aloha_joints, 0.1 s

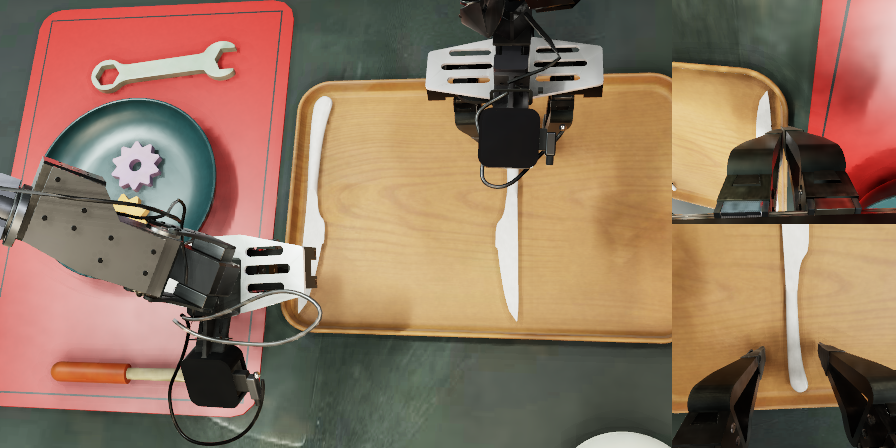R joints -30 9 35 12 52 -128, 120 -194 22, -21 0 -98, 2 100 -1, 55. L joints -10 24 15 21 45 66, -17 21 17, 20 -21 -96, 1 98 -22, 5. Camera -251 -205 841, 32 20 -93, 7 -98 -19
[-0.180, 0.417, 0.255, 0.365, 0.777, 1.156, 0.08, -0.520, 0.150, 0.614, 0.217, 0.912, -2.227, 0.91]

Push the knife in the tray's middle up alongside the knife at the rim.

[-0.180, 0.417, 0.255, 0.365, 0.777, 1.156, 0.00, -0.468, 0.060, 0.655, 0.139, 0.872, -1.874, 1.00]
